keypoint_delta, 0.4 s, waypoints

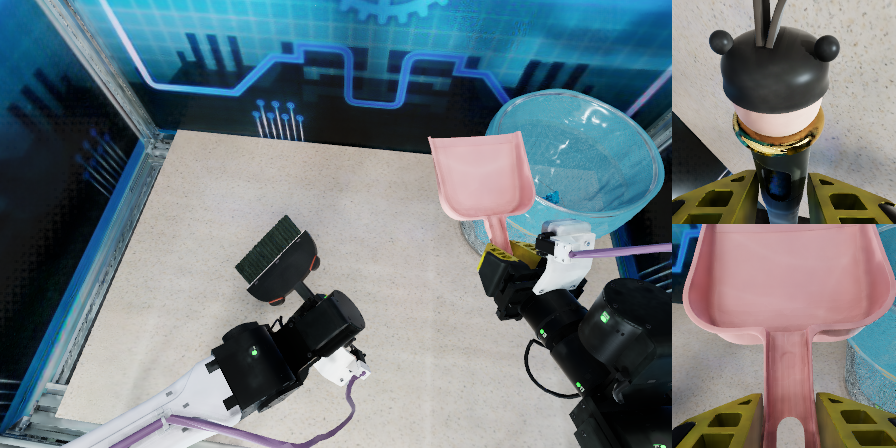R 217 455 189, -21 40 89, 98 13 17, 24. L -34 615 143, 16 84 51, -65 48 -59, 23. Camera 763, -1 89 45, 100 1 0

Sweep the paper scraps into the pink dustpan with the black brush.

R491531473505498498456490495 L497519489515498494490524464
